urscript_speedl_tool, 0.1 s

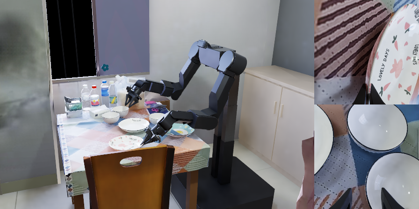R -200 696 1896, -53 73 -44, -75 -17 64, 33. L -80 757 1444, -74 66 -14, -67 -73 10, 3. Camera 796, 0 34 94, 100 0 0

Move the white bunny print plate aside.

speedl(in_tool([0.000, 0.000, 0.000, 0.00, 0.00, 0.00]), a=5) # right
rq_move(171) # right
speedl(in_tool([-0.020, 0.072, 0.011, 0.03, -0.05, 0.00]), a=5) # left
rq_move(255) # left
